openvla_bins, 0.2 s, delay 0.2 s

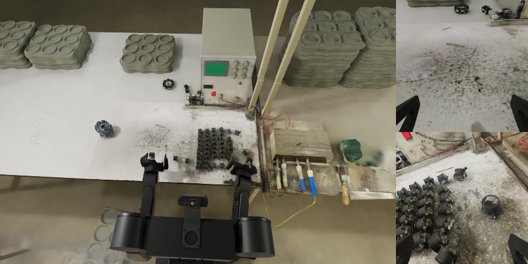R 232 157 1289, 4 -60 80, 94 29 17, 99. L -231 130 1297, 3 -64 77, 100 4 -1, 99. Camera 1268, -1 -52 -86

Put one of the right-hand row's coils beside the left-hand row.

127 130 125 108 127 92 133 128 128 128 128 128 128 252
